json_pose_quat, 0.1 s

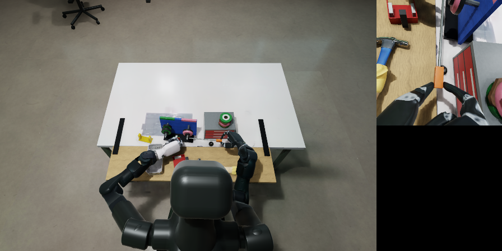R 528 -134 127, 18 59 -79, 97 0 23, 13, tips 8 95 172, 9 130 185, -5 90 119, -23 94 124, -42 95 121. L 542 130 98, 97 -4 -26, -4 -100 0, 39, tips -14 105 165, -14 168 173, 1 110 113, 22 112 112, 38 116 113. Camera -89 12 1257, 53 4 -85, 4 -100 -1
{"right": {"position": [0.528, -0.134, 0.127], "rotation": [0.139, -0.642, -0.694, -0.294], "gripper": 0.013, "thumb": [0.008, 0.095, 0.172], "index": [0.009, 0.130, 0.185], "middle": [-0.005, 0.090, 0.119], "ring": [-0.023, 0.094, 0.124], "little": [-0.042, 0.095, 0.121]}, "left": {"position": [0.542, 0.130, 0.098], "rotation": [0.010, 0.793, -0.017, 0.609], "gripper": 0.039, "thumb": [-0.014, 0.105, 0.165], "index": [-0.014, 0.168, 0.173], "middle": [0.001, 0.110, 0.113], "ring": [0.022, 0.112, 0.112], "little": [0.038, 0.116, 0.113]}}

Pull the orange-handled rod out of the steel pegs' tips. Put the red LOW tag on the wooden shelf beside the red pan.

{"right": {"position": [0.532, -0.167, 0.109], "rotation": [0.151, -0.650, -0.692, -0.276], "gripper": 0.000}, "left": {"position": [0.515, 0.131, 0.096], "rotation": [0.009, 0.794, -0.021, 0.608], "gripper": 0.000}}
